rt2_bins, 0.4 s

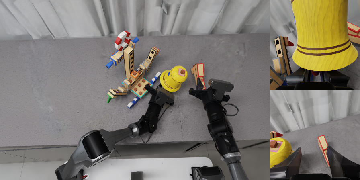R 347 -290 193, 94 -8 -34, -15 -97 -18, 52. L 408 -144 88, 90 -42 -7, -41 -80 -44, 12. Camera -6 -8 888, 42 1 -91, -2 -100 -2

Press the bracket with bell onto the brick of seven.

0 131 110 95 113 117 145 129 128 128 128 128 128 128 255
